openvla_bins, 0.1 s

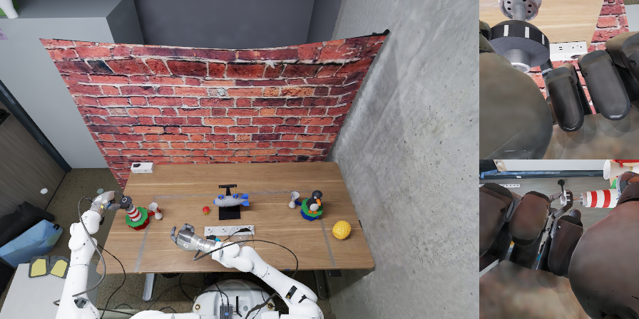R -269 325 1140, -29 -50 82, 86 23 45, 49, tips -71 -134 230, -66 -195 230, -30 -140 134, -6 -137 140, 10 -146 127. L -603 229 1266, 28 46 84, -61 -59 53, 58, tips -66 138 220, -68 212 220, -28 154 120, -7 157 116, 12 162 110. Camera 1339, -1 -65 -76

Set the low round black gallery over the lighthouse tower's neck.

128 128 128 128 128 128 136 128 128 128 128 128 128 128 128 128 128 128 128 128 128 128 128 130 130 128 128 128 37 128 128 128 128 128 128 128 128 128 128 128 128 128 128 128
